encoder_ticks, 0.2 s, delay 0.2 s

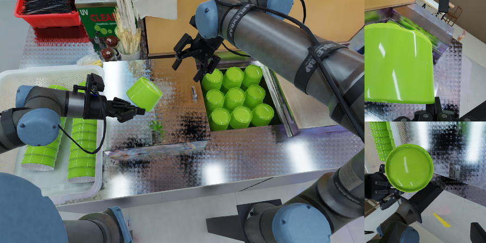R joints -70 -105 -93 -92 136 5, 467 -83 356, -45 58 -67, -8 -78 -62, 87. L joints -70 -90 -134 -75 31 90, 403 66 267, 5 -90 -43, -83 -27 48, 4. Camera 62 15 878, 42 -12 -90, -14 -99 6
1249,848,993,996,3592,2108,87,1246,1029,521,1192,2404,3076,4

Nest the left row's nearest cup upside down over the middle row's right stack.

1264,756,1050,930,3660,2045,87,1165,953,568,1257,2352,3095,0
